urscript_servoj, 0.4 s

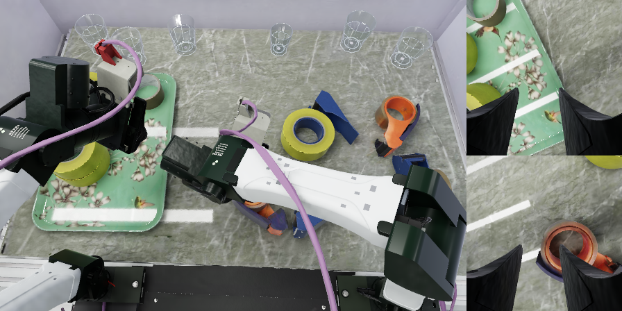R joints 65 111 88 -60 42 83, 241 8 113, 64 -20 -74, -33 -94 -4, 42. L joints -15 64 56 -39 8 9, 286 219 195, 63 -28 -72, -43 -90 -2, 46. Camera -1 2 731, 40 3 -92, 3 -100 -2
servoj([1.1260, 1.9318, 1.5322, -1.0415, 0.7290, 1.4456]) # right
rq_move(130) # right
servoj([-0.2533, 1.1135, 0.9835, -0.6737, 0.1364, 0.1520]) # left
rq_move(119) # left

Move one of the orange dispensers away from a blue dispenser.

servoj([1.1496, 1.9864, 1.5652, -1.1175, 0.7836, 1.5140]) # right
rq_move(131) # right
servoj([-0.1911, 1.0980, 0.9536, -0.7333, 0.2031, 0.2113]) # left
rq_move(120) # left
